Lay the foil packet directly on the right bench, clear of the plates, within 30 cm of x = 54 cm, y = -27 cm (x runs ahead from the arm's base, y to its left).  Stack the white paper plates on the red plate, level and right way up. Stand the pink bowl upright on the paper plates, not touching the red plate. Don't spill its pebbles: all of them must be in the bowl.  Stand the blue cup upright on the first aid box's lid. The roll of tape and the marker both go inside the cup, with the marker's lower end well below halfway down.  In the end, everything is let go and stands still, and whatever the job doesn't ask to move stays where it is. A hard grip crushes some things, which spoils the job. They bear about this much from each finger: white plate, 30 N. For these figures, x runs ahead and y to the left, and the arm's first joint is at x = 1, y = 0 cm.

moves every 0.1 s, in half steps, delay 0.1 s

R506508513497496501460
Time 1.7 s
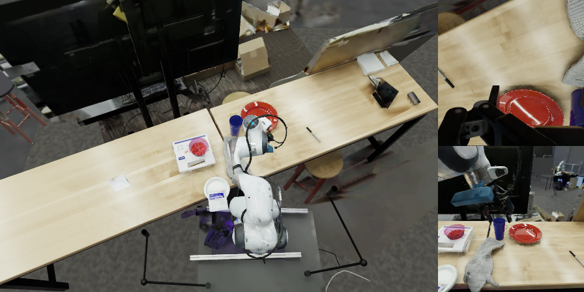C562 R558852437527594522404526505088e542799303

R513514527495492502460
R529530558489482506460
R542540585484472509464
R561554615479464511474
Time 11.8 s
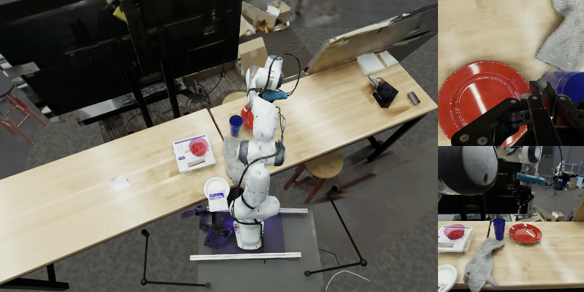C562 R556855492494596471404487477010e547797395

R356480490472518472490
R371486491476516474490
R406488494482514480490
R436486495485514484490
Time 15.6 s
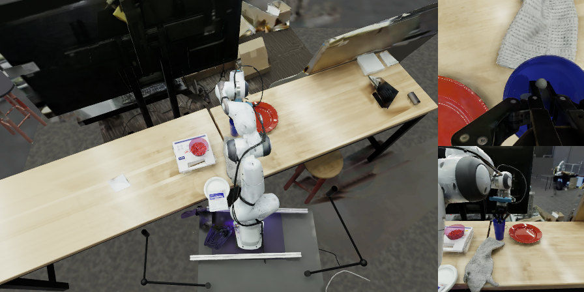C562 R529892490505589454401500488010e536807406

R492496493504496500490
R492496493
R493496495
R493496495
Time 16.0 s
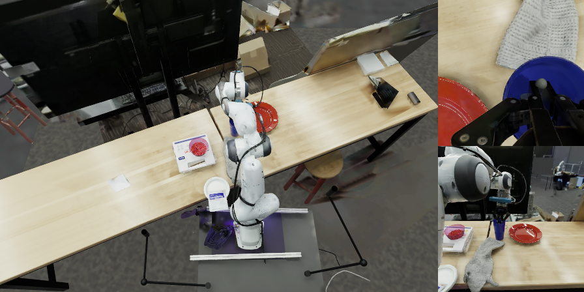C562 R529892490505589455401499488010e536806405

R496496494
R500496496
R503498497
R507500498
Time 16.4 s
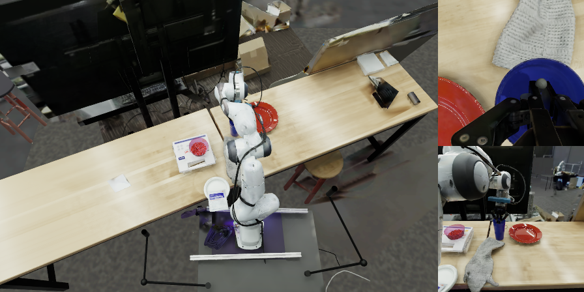C562 R527892489504590456401499487010e536805404

R506502500
R506502502
hold
hold
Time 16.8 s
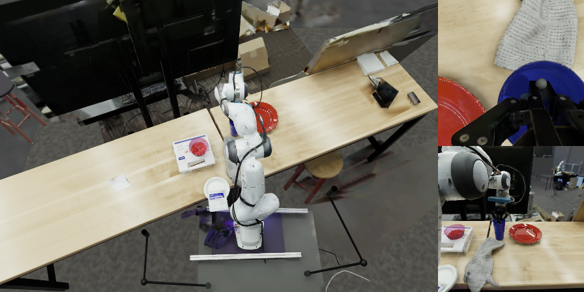C562 R528892489506590456401500487010e536804403

hold
hold
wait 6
R499500504500500500514
R499500504500500500508
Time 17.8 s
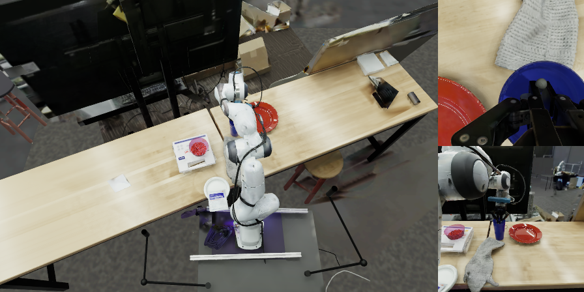C562 R528892489506590456401500487010e536804403

R499500504500500500508
hold
hold
hold
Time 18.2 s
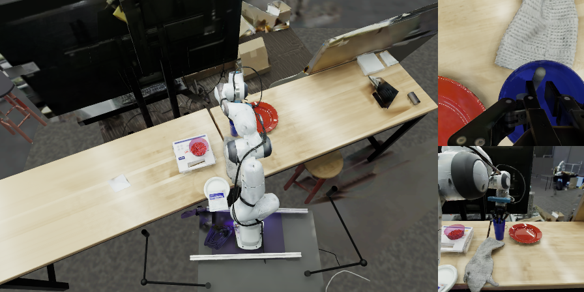C562 R528892489506590457401500487018e536804403

hold
hold
hold
hold
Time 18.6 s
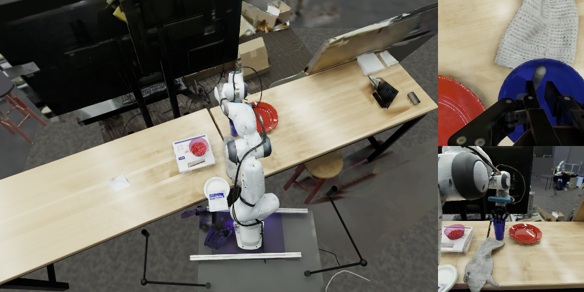C562 R528892490506590457401500487018e536805404

R501482498
R501464498
R500434504500504500500
R502408511501508498500
R502422529507532494500
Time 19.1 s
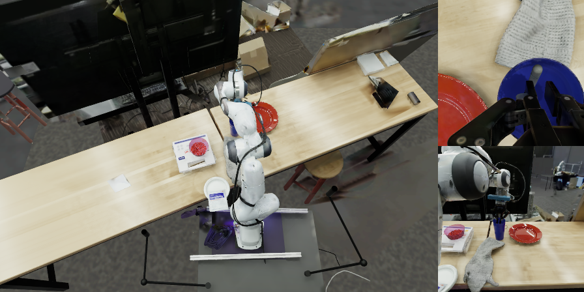C562 R528886491506590457401501487018e536805404

R503448542514554491500
R501482552517570489500
R498506555519578490500
R496524565521582491500
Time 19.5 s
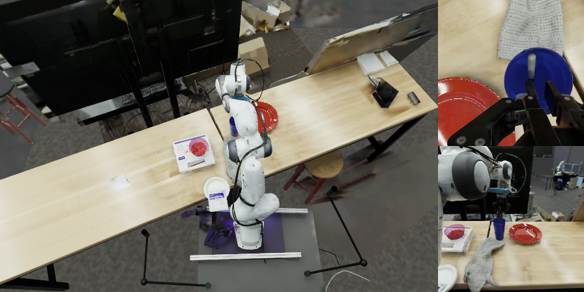C562 R529879497502593464402508516018e537805404

R494532571521582491500
R492540570523584492500
R492544570523584490500
R492550565523584490500
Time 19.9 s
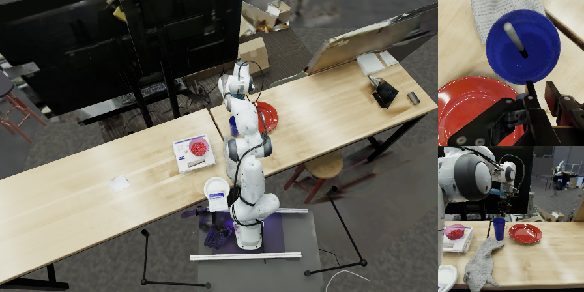C562 R529884509497597476418511556018e536807406

R492554561521584489500
R491558557521584489500
R494562555523584490500
R495558547521576491500
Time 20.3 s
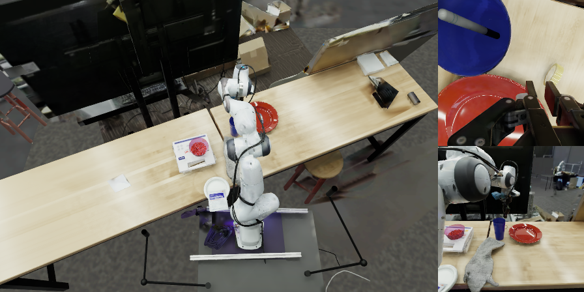C562 R528892520498599490448508585018e534808407

R498554540517568494500
R498540527514554497500
R499530519511542498500
R499518508508526501500
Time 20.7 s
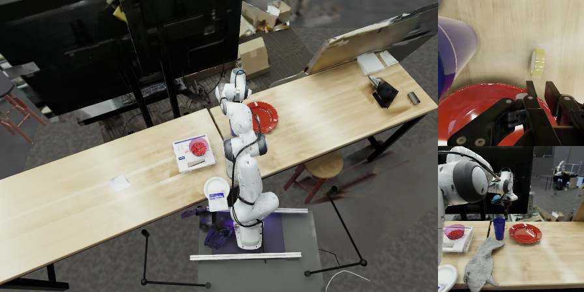C562 R528899526502600498475502597018e532810408

R500508500505516504500
R500504494502508505500
R501502492500506504500
R501502492500504504500
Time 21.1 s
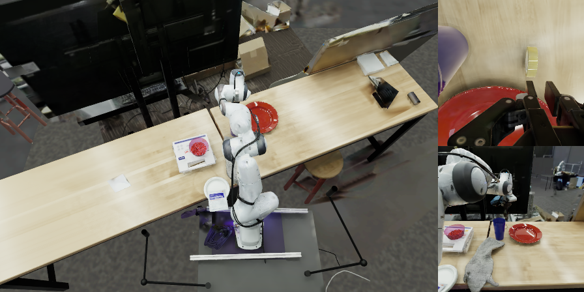C562 R528900527503600500479501598018e531811409

R499502491500504504500
R498502493
R498502493
R498498493
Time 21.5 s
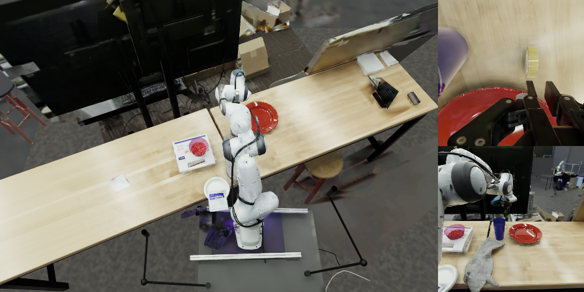C562 R528900527501600500481501598018e531811408

R498496493
R498494495
R500494496
R499496497
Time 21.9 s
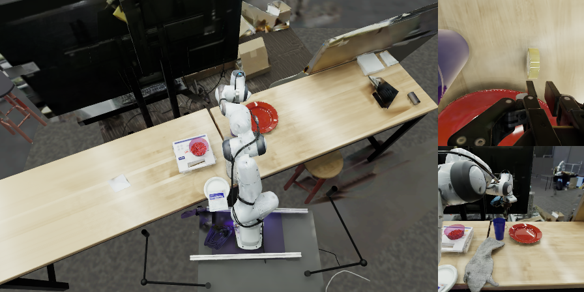C562 R528900526501600500482500598018e531810408

hold
hold
hold
hold
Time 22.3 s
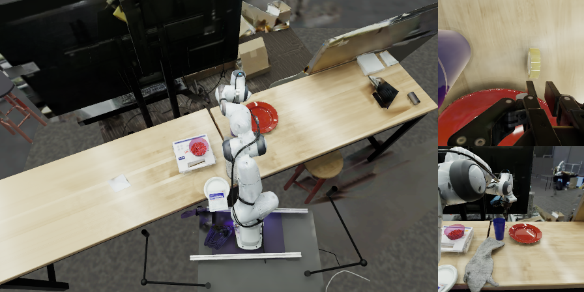C562 R528900526501600500482500598018e531810408

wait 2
R495512502500498500514
R490524503500496500514
R486542503500496500511
R483558504
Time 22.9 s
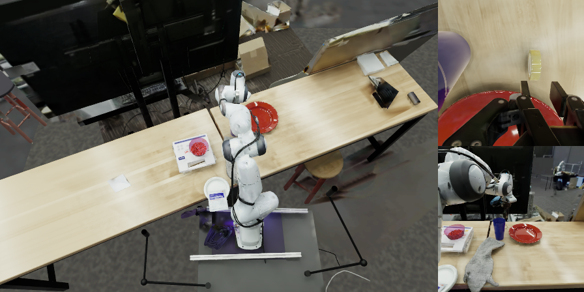C562 R527901525500600500481500598032e530810408

R486562508
R490560509
R495552509
R498544510
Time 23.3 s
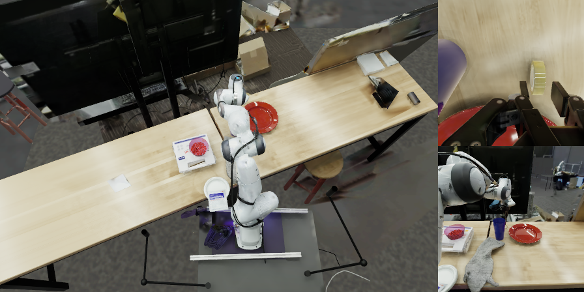C562 R525909525501600500480501598032e530812409

R499528508
R499518508
R498510510
R498508510
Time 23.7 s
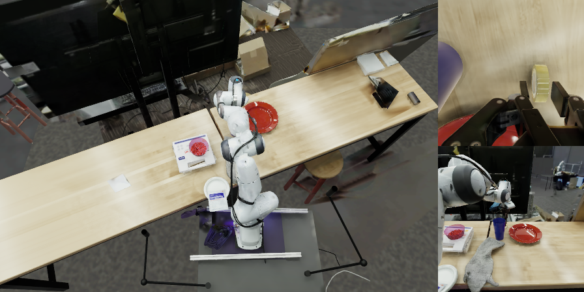C562 R525912525501600500481501598032e529813410

R498508510
R499508508
R499506508
R499504508
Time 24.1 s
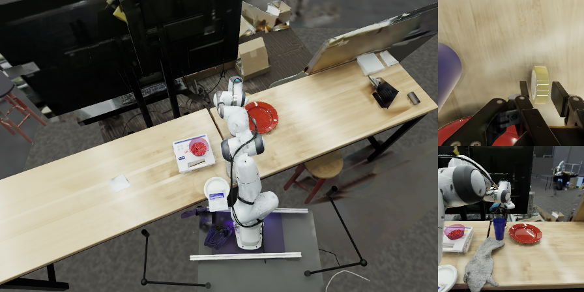C562 R525913525501600500480500598032e529813410

R501500509
R502498507
R503498503
hold
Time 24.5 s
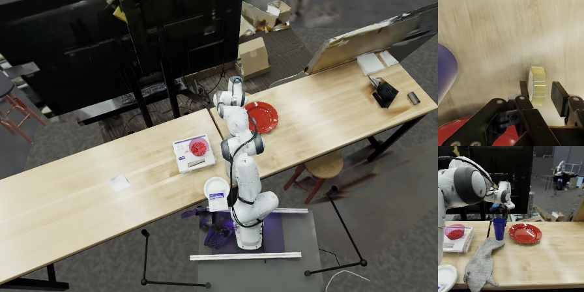C562 R525913526501600500480500598032e529814411

hold
hold
R497500497
R497500497
R499498497
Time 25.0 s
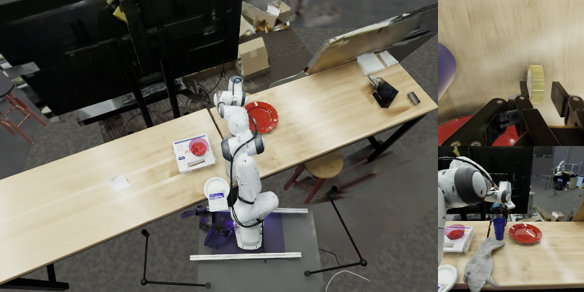C562 R525913527500600500480500598032e529814411

hold
hold
hold
hold
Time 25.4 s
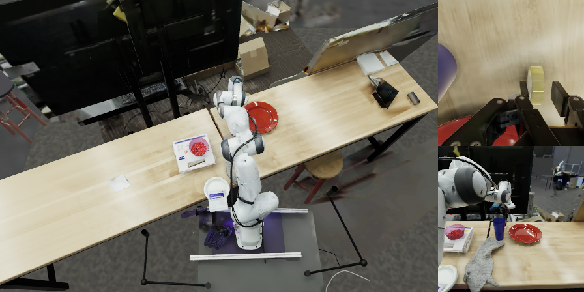C562 R525913526500600500480500598032e529814411

hold
R501500498500498500468
R501500498500498500468
R501500498500498500471
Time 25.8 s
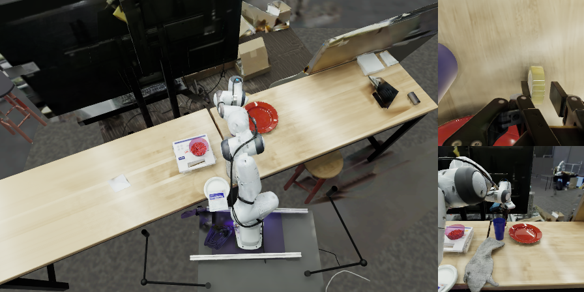C562 R525913526500600500479500598020e529814411

R501500498500500500481
R501500498500500500487
R501500498500500500487
R501500498500500500487
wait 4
R501484498
R501468498
R500434494500494500490
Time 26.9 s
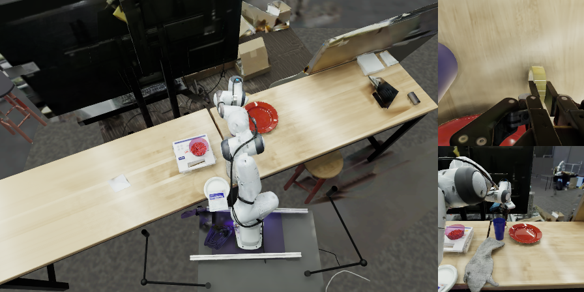C562 R525913526500600500479500598013e529813410

R502402490500488500490
R505370476500466500490
R510350463501446498490
R513342449501430496490
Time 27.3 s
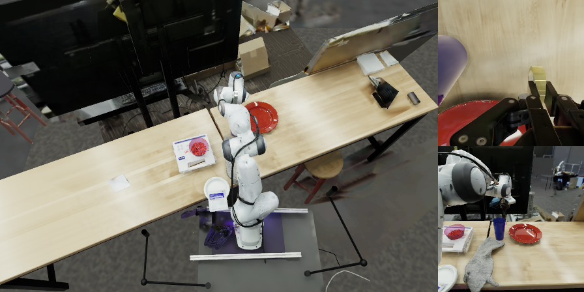C562 R524898525499600499466500594013e531809406

R513342439501424496490
R510360435501420496490
R510378435501420496490
R511402431501420496490
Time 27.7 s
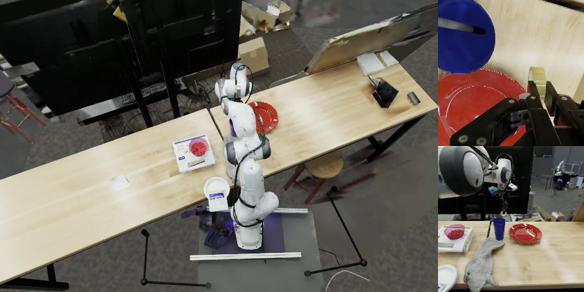C562 R525875518498600500433499574013e535801398

R513420428500420496490
R514448418500418496490
R515472411501418496490
R516500414502418494490
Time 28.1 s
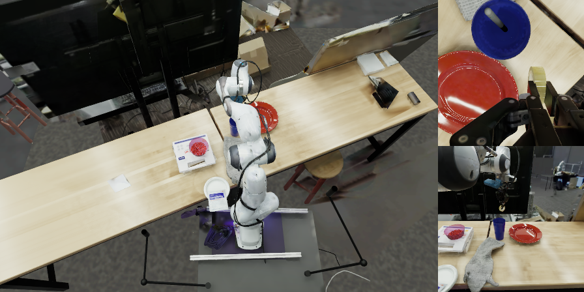C562 R525864509498600499409498540013e539795390

R514520418502420494490
R513530432504428495490
R513536445506436496490
R513530460508450497490
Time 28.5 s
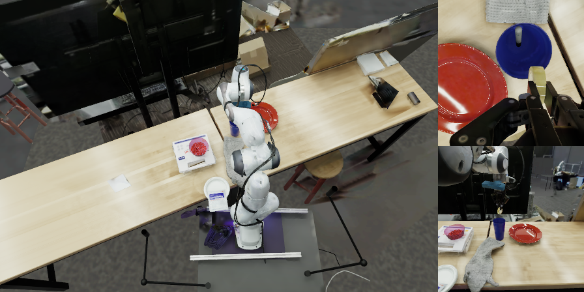C562 R526867499498600497400498504013e541791382

R513522471508462497490
R512510481508476497490
R511502489506486496490
R510498495507494494490
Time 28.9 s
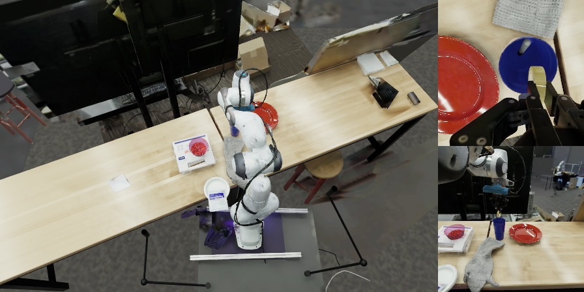C562 R526870495498600497401497488013e542789379

R509498499507496494490
R510500502507498494490
R510500502507498494490
R508500501506500496490
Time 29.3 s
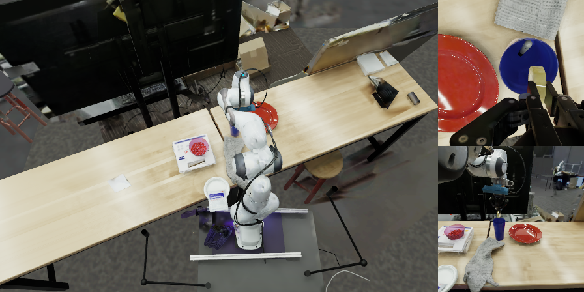C562 R527870495499600498401499487013e542789378

R504498500
hold
hold
hold
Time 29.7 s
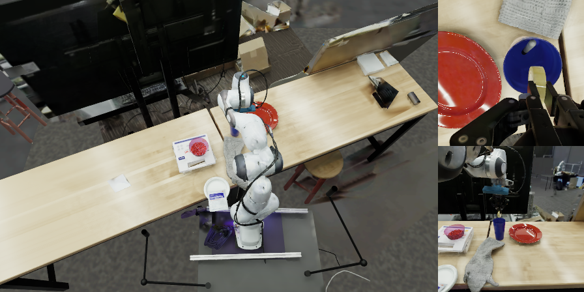C562 R528870495500600500401500486013e543788377

hold
hold
hold
R499514504
R499528504500504500490
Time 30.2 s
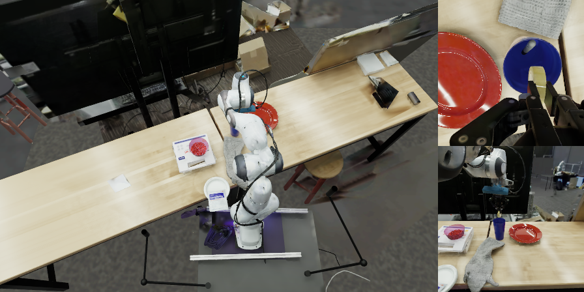C562 R528870495500600500401500487013e543788376

R499554504
R499578504
R500596506
R500608506
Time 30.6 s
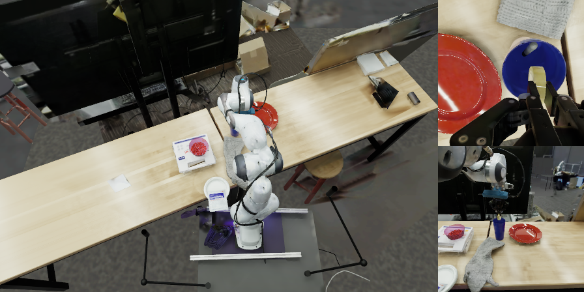C562 R528878495500600501401500488013e543789377

R500596506
R498582506
R498558506
R495540507
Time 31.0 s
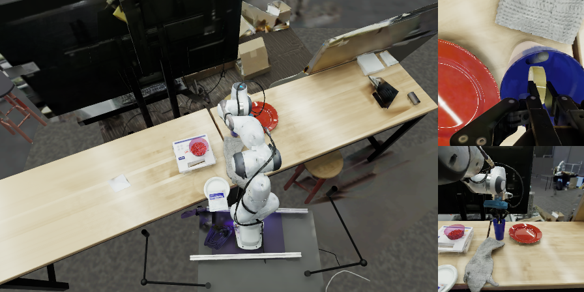C562 R528892495501600500401501488013e542790380

R495522507
R495512507
R495506507
R498506506
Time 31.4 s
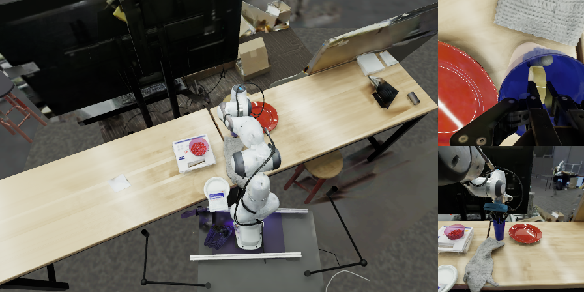C562 R528894495501600501401501488013e541790381

R498506506
R496504505
R496502505
R496500505
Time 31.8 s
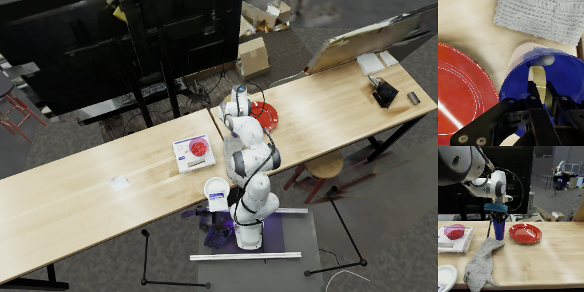C562 R528895495501600500401501489013e541790382

R498498506
R498498506
R499498504
hold
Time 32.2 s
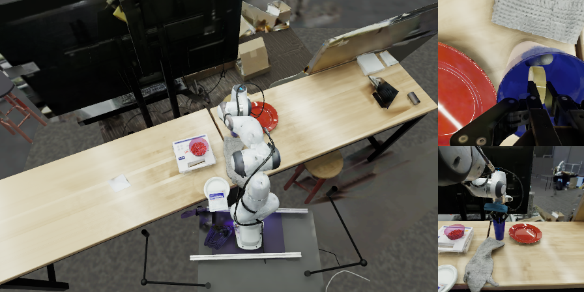C562 R527895495500600500401500489013e541791382

hold
hold
hold
hold
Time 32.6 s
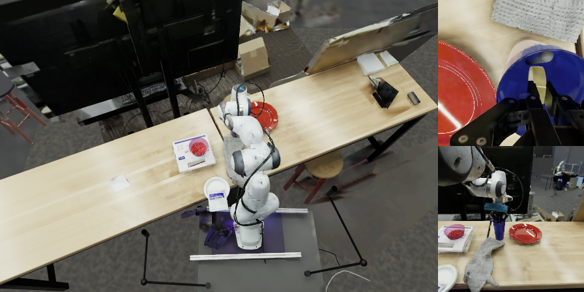C562 R527895496500600501401500488013e541791382

hold
hold
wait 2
R501498496498500499514
hold
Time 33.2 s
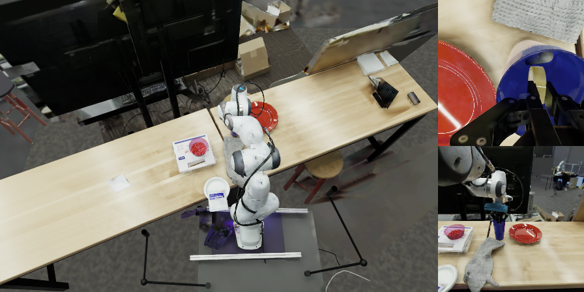C562 R527895496500600500401500488013e541791382

hold
R500500500500500500496
R500500500500500500489
R500500500500500500492
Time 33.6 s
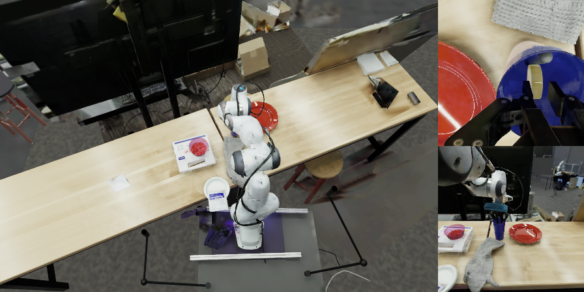C562 R527894495500600500401500488017e541791382

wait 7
R500484500
R500468500
R500432494
R499400485501500498500
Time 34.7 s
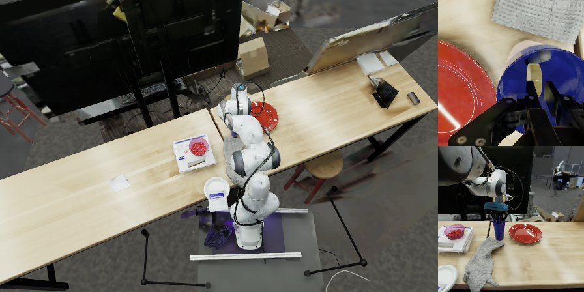C562 R527892496500600499401500488017e541790381

R491384441501496475500
R483380399502494449500
R470398360505492431500
R456418340508492424500
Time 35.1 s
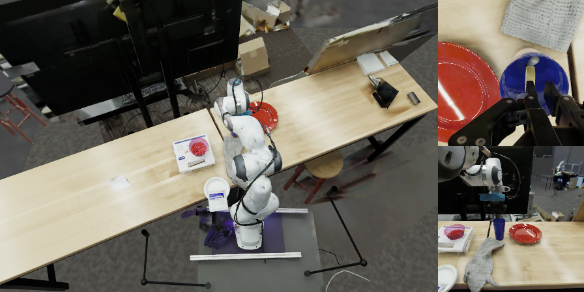C562 R525875486517599497403516483017e542788374

R455450326510492423500
R460472324510492423500
R466492326514488424500
R468502331516484425500
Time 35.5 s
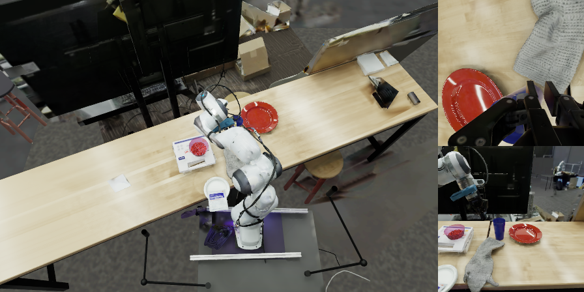C562 R515869460552585499417551477017e540785362

R473510335518476425500
R479512338520470426500
R484512340523462429500
R490510342524458432500
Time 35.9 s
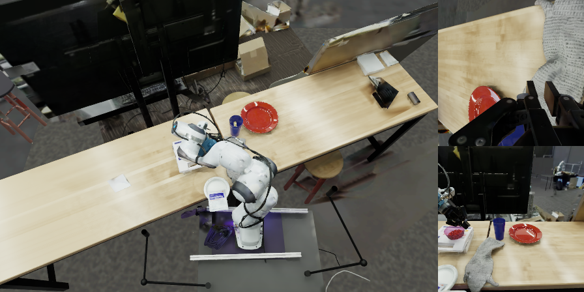C562 R508871434579560509445577468017e537785356

R496508342524452437500
R499506345525448441500
R500510348524442447500
R502512351523438455500
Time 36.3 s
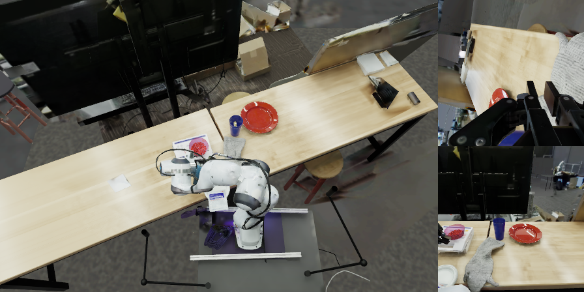C562 R505873407589532532481591463017e535785350

R498522349520438465500
R497530347517442472500
R490542348513444483500
R482554352510448491500
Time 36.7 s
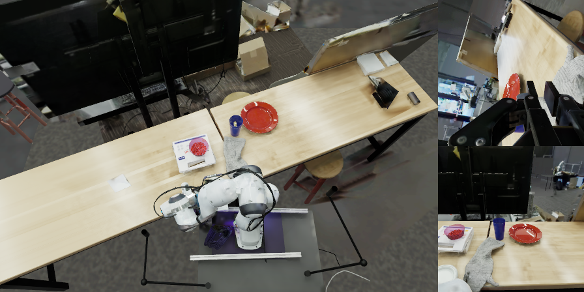C562 R503876383579515560509593465017e533785344

R470572360502452507500
R462586365495458519500
R454592384489466530500
R451592398485474535500
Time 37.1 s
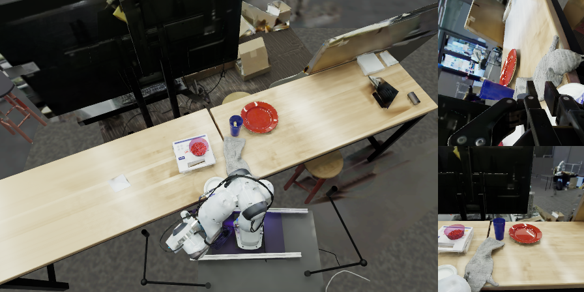C562 R499887361561519577515593465017e528786342

R458576424488482532500
R468560445492488527500
R481540467497494520500
R487526482499498515500
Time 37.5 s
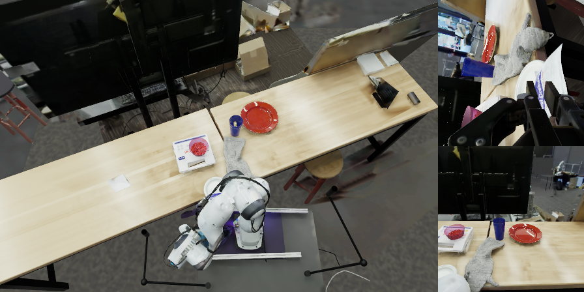C562 R494895352552530580509591460017e525787342

R493518491502500511500
R495514496502500511500
R495512496503500510500
R497512497503500510500
